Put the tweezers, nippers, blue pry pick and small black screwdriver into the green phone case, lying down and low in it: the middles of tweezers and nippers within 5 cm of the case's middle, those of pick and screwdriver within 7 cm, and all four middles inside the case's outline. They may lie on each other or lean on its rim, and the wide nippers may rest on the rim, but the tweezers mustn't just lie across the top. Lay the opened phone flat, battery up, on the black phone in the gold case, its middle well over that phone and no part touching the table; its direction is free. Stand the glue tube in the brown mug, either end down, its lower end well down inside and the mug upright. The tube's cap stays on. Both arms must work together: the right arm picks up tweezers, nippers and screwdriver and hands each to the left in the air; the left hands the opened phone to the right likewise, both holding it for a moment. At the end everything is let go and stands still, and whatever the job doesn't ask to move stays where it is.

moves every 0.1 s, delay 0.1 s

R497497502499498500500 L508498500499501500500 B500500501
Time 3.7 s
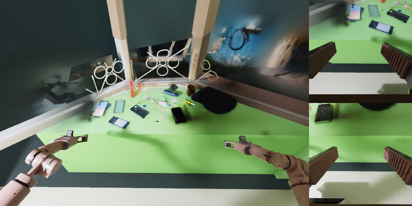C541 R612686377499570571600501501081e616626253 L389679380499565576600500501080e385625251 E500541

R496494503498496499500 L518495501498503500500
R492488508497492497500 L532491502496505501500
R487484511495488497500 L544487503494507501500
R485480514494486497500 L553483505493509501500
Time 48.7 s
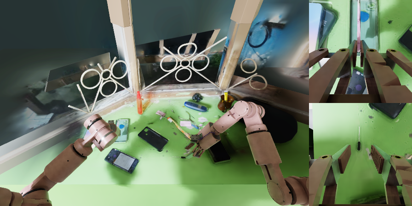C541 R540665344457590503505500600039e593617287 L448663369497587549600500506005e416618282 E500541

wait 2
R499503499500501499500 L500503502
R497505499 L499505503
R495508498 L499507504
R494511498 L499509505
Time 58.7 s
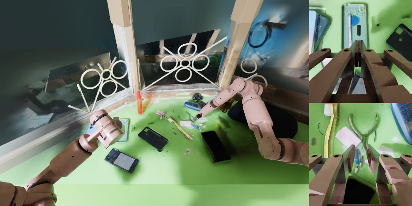C541 R562662399474591531577500564022e589598309 L455659370498587549600500505001e419615286 E500541

R497511504 L499511506e490500507
R498507501 L498507505
R499503501 L499504503
L499501501
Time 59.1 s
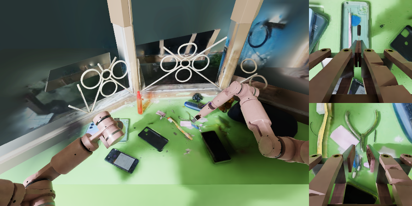C541 R561666400474591531577500564022e589597310 L454663373497587549600500506001e417615288 E500541

hold
hold
R500503501 L501502501
R499504503 L500504502
R498507505 L500507504
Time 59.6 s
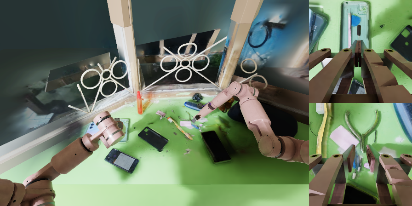C541 R561667401474591531577500564022e589596310 L455664373497587549600500506001e417615288 E500541

R498510506 L500509505
R498511505 L499510506
R497511505 L499512506
R498509504 L500510505
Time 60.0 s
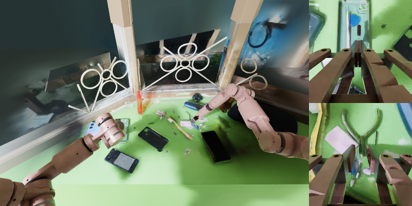C541 R560671403474591531577500564022e589593312 L455668376497587549600500506001e416615289 E500541

R498507503 L500507504
R499504501 L499504503
R500502500 L499503502
R500502500500500500477 L500502501501500500516
